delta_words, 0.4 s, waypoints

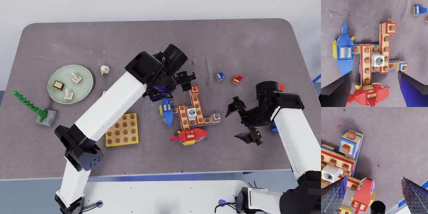R 263 743 257, -33 94 8, 40 22 -89, 71. L 54 651 346, 33 91 24, 91 -37 16, 59. Camera 866, 1 91 41, 100 -1 0

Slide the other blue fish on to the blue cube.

R right 132 down 20 away 19 tipaway 8 ccw 19 tipright 17 open 1 L right 15 up 99 away 10 tipaway 9 ccw 2 tipright 20 close 1
